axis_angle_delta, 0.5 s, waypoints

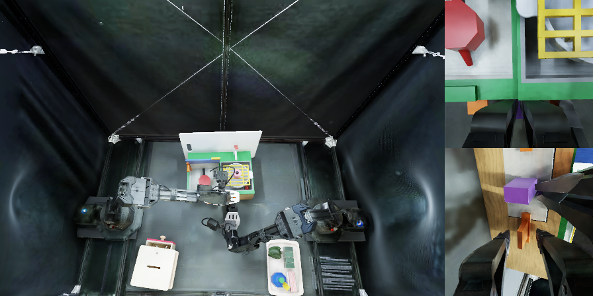R 72 -49 60, 94 4 -34, 34 1 94, 29. L 83 4 80, 29 1 -96, 3 -100 0, 0. Camera -219 17 1239, 44 -1 -90, 1 -100 2

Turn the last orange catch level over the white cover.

right position: -5.8 -0.1 4.9; rotation: 0.06 0.02 1.00 0.4; gripper: 3.0
left position: -2.2 1.2 3.8; rotation: 0.78 -0.08 0.62 0.4; gripper: 1.5
